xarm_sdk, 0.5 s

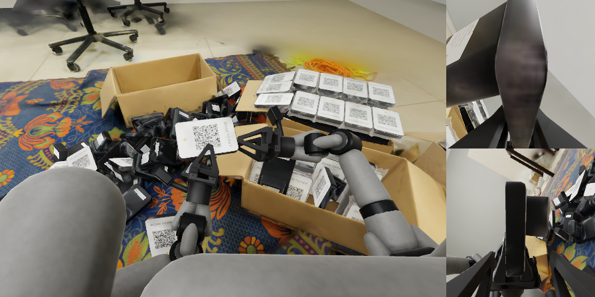R 474 13 332, 3 100 7, 46 4 -89, 54. L 444 94 336, 90 -17 40, -42 -13 90, 19. Base. Camera 64 61 737, 69 0 -72, 1 -100 2
right.set_servo_cartesian([473.9, 13.0, 332.5, -85.8, -27.2, -3.6])
right.set_gripper_position(513)
left.set_servo_cartesian([444.3, 94.0, 335.8, 65.9, -11.0, 84.3])
left.set_gripper_position(180)
base.move(0.0, 0.0, 0.0)

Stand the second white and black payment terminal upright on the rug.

right.set_servo_cartesian([474.4, 37.9, 336.3, -82.2, -25.2, -3.5])
right.set_gripper_position(524)
left.set_servo_cartesian([444.4, 94.0, 335.8, 66.0, -11.0, 84.3])
left.set_gripper_position(0)
